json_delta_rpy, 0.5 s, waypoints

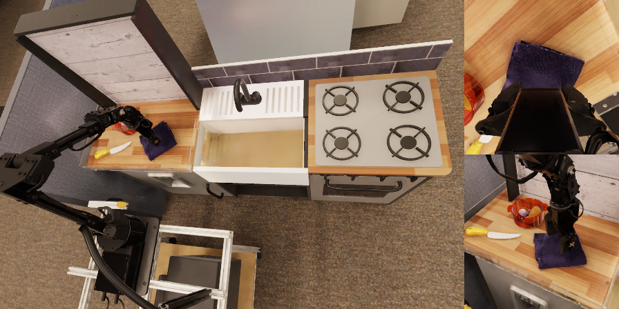R 286 -22 41, 1 -1 -100, -59 -80 0, 51. Camera -1 -501 700, 31 30 -90, 10 -96 -28

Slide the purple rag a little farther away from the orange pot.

{"arm": {"position": {"x": 4.8, "y": -16.6, "z": -25.0}, "rotation": {"roll": -0.3, "pitch": -0.1, "yaw": 0.6}, "grip": 1.00}}
